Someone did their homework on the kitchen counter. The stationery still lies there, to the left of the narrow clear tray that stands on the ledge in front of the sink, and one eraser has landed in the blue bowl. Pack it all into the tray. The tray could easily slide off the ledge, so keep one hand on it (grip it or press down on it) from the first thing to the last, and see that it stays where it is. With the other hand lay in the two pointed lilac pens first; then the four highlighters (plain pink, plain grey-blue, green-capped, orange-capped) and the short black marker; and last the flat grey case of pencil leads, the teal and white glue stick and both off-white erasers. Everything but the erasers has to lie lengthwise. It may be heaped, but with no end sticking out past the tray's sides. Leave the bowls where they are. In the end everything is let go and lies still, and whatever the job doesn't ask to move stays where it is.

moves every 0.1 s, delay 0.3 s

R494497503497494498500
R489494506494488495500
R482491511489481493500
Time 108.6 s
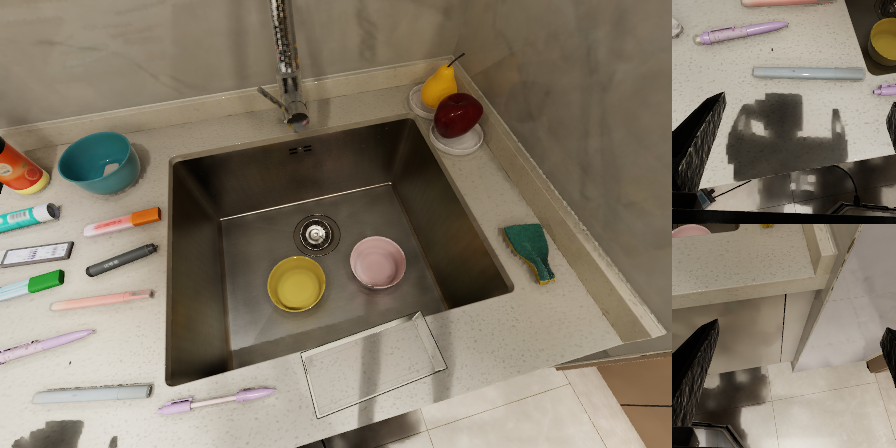C561 R586575231497552586600498504095 L419578230496554584600500505095

R477491513486476492500
R475492517486473493500 L500498502496503505500
R475493519487473494500 L501495504492506509500
R472496521488471496500 L502493510486511514489
R475497523488472496500 L501492513482514517489
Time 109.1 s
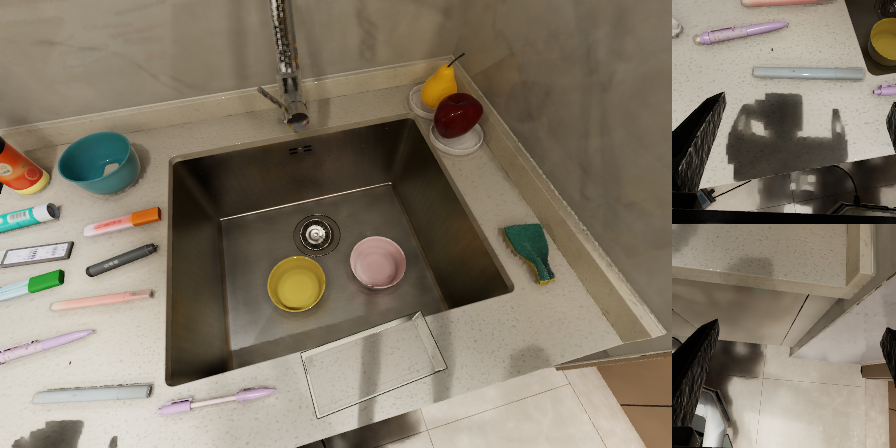C561 R578571234480563575594490533095 L419578230496555584600501504095

R472501523489470499500 L501494517479516516486
R472503525490470501500 L500496519478517515492
R472508526491471503500 L499500523478518513488
R471510528492471505500 L497502525478519512491
R469515527493471507500 L495507528478521509486
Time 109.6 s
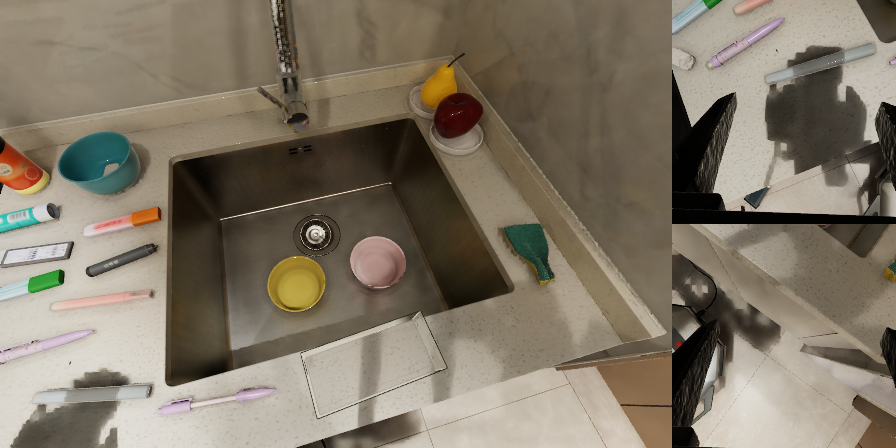C561 R564568244451575545563494577095 L420574235497571570594526477080

R468518528494471509500 L491510530477520507490
R466524526495472512500 L481516531478518506485
R465529526495473514500 L484519533478523502490
R465536523496475516500 L478526532479521498485
R465540522496477518500 L475530533481522495489
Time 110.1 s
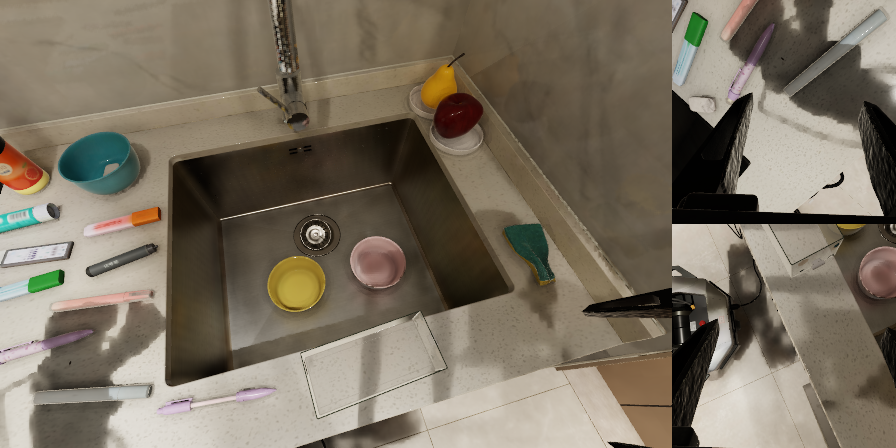C561 R549572256428569509516504599095 L419574248503589545570530435059

R469541516496482518500 L472534527484518494487
R472541513497486516500 L473534522487516492492
R479534507498490512500 L478529514490511492492
R484527504498493509500 L482524510492506494495
R491515501498497505500 L490515504495503497500
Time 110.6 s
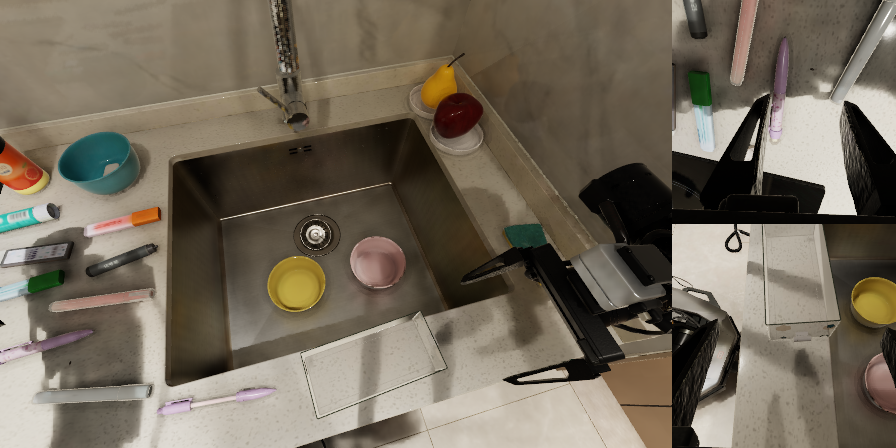C561 R534585266413544478476502597095 L410583262517597517535510407038

R496507500 L495507501
R498502499 L499502500
hold
hold
hold
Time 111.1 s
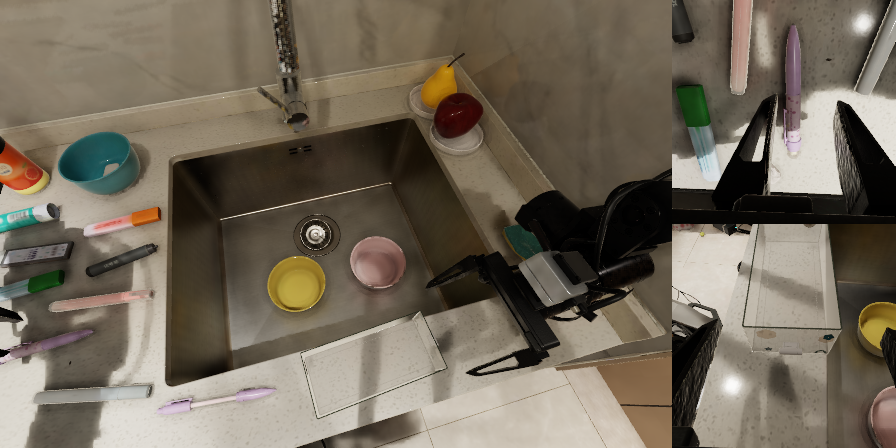C561 R529593268411534471469502595095 L405591265525597506527500404032

hold
hold
hold
hold
R496510497
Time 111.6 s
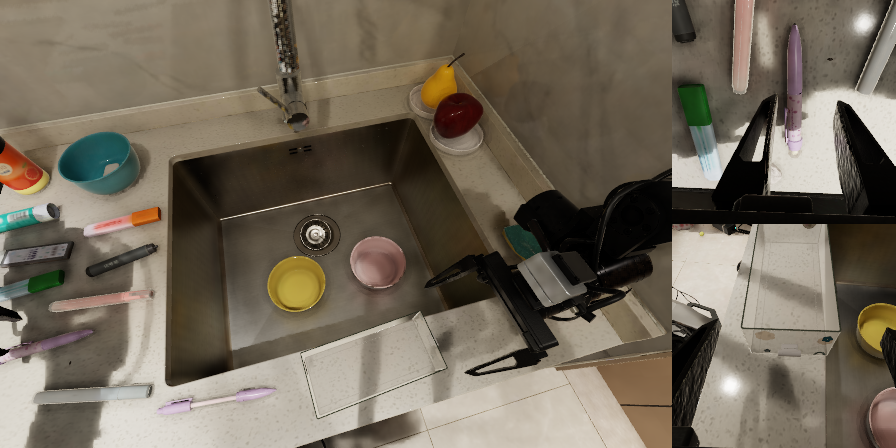C561 R529593268411534470469501595095 L405590266525597507527500404032

R492519493501501499500
R487522490
R483520489
R484515491 L494510499500499499500
R487511492 L488521499500498499500
R494507495 L484533497499497500500
R498504498 L485540495499497500500
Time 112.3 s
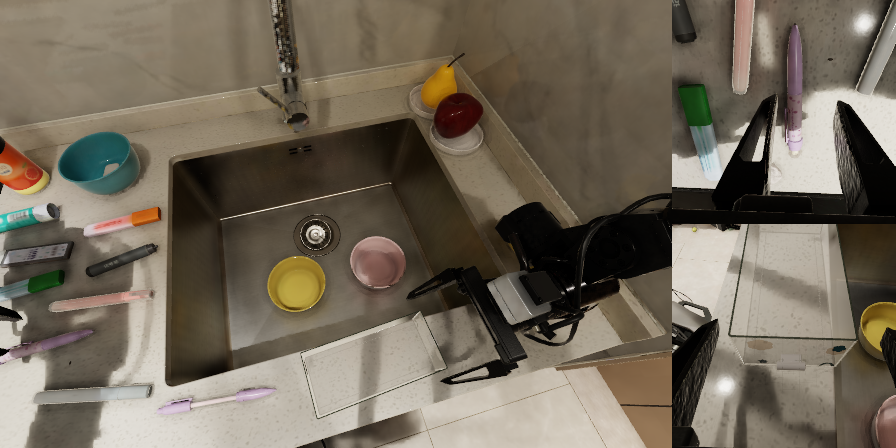C561 R523600266410535472470499595095 L404590266525597507527500404032

R500503499499500500494 L491536495498497499500
R500502499500500500494 L497530494498498499500
R500502499500500500487 L500520496
R500501500499500500487 L501512496
R500501500499500500487 L501505498499500499494
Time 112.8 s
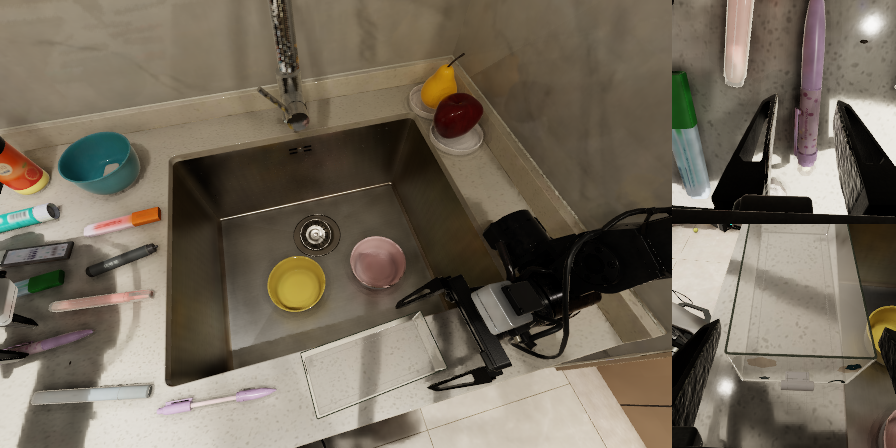C561 R520602264410535472470499595092 L398604266524597509530502405032

R501501499499500499487 L501503498499500499494
R501500500500500500487 L500502499499500500487
R500499500500500500487 L500501499499499500487
R500500500500500500487 L500501499499500500488
R500500500500500500494 L501501499500500500491
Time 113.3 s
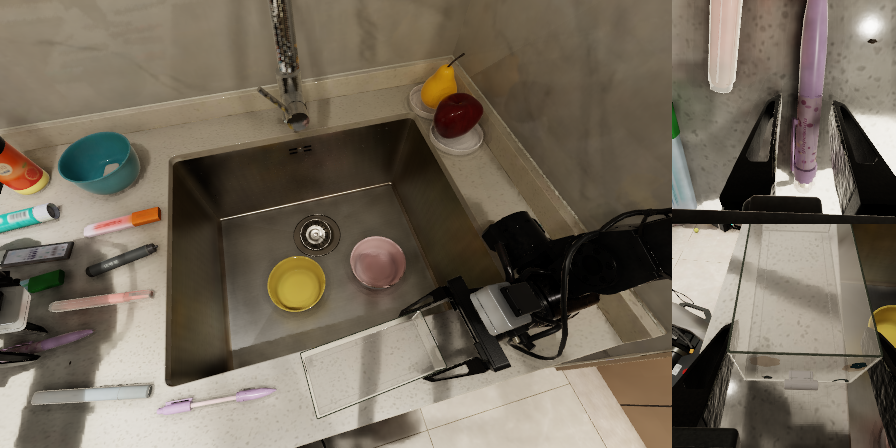C561 R520603264411535471470500595071 L398607265525596509530501405024

R500500500500500500494 L500501499500500500492
R500500500500500500494 L500500500500500500495
R500500500500500500504 L500500500500500500495
L500488500500500500504
L500475500
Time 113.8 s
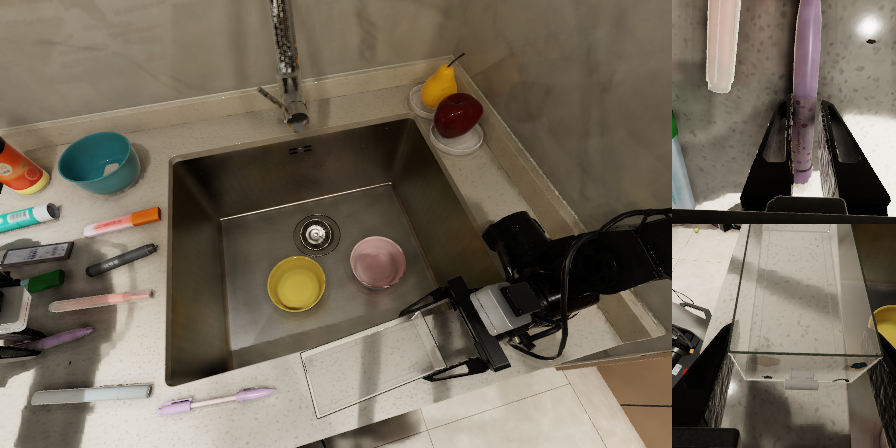C561 R520603264411535471470500595071 L398608265525596509531501405014

L499467501
L498463504
L498476503
L498488503
L499496502
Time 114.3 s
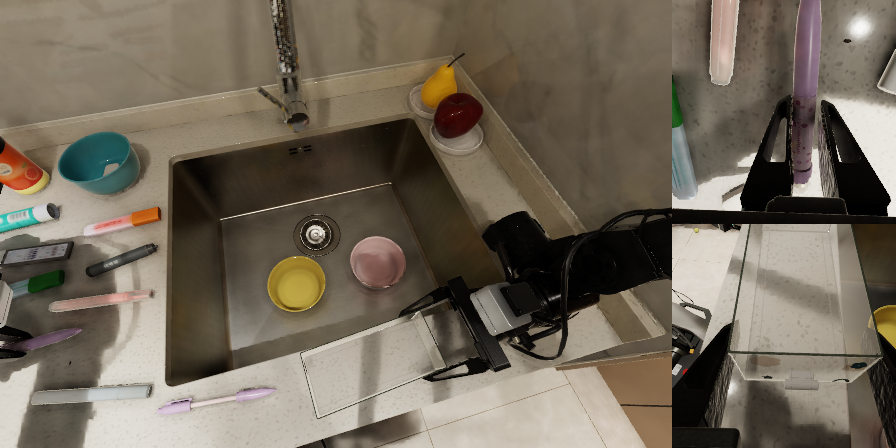C561 R520603264411535471470500595071 L399600264526596506531498405014

L499498501
L499498501
L499498501
hold
hold
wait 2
